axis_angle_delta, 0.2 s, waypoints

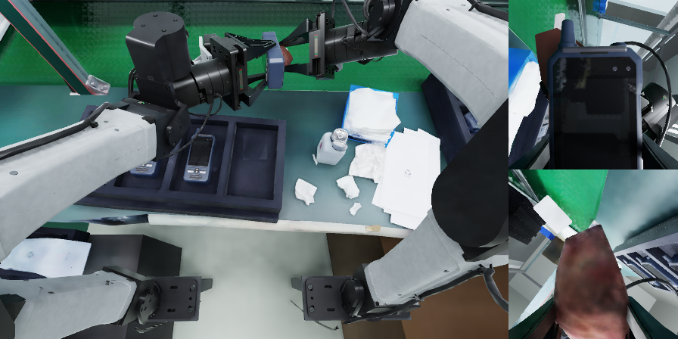R 434 -66 207, 29 84 -47, -79 -7 -61, 42. L 387 -28 237, 54 -83 -15, 29 1 96, 54. Camera 47 -3 546, 40 -1 -92, 0 -100 1

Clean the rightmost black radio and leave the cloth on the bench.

right position: -3.8 1.2 1.7; rotation: 0.57 0.05 0.82 3.7; gripper: 0.0
left position: -0.1 -0.3 0.5; rotation: -0.07 -0.83 -0.56 1.4; gripper: 1.3
